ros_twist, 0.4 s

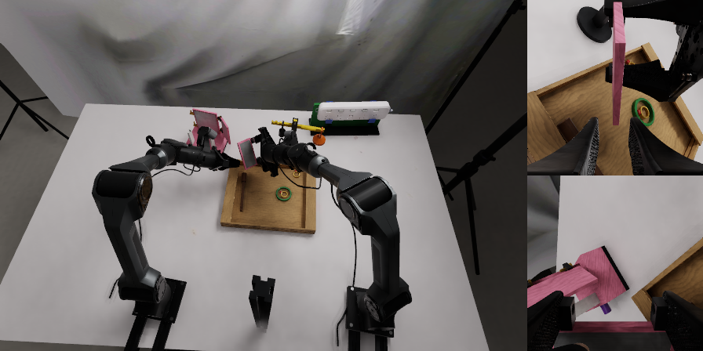R 460 43 114, 54 58 -61, -57 -27 -77, 72. L 402 115 122, 24 -80 -55, -54 -58 61, 22. Camera -119 -6 930, 51 2 -86, 5 -100 0

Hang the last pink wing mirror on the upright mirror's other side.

right_twist: {linear: {x: 0.000, y: 0.000, z: 0.000}, angular: {x: -0.01, y: 0.00, z: 0.00}}
right_gripper: {position: 0.031}
left_twist: {linear: {x: 0.016, y: -0.068, z: -0.036}, angular: {x: 0.02, y: 0.00, z: 0.02}}
left_gripper: {position: 0.023}
